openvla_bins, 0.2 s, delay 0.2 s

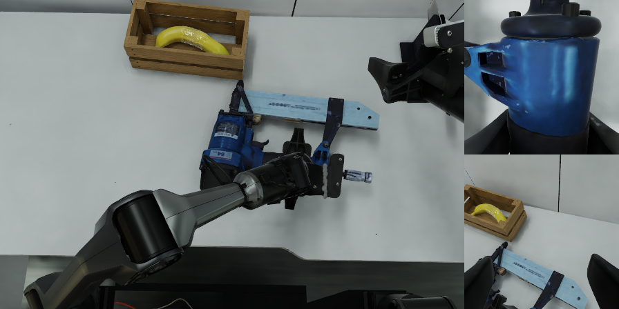R 242 -136 618, -33 -52 79, 94 -28 21, 75. L 136 26 902, 20 -3 98, -11 99 6, 51. Camera 920, 1 -30 -95

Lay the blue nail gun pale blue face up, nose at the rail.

128 128 128 128 128 128 193 132 131 129 129 129 130 30
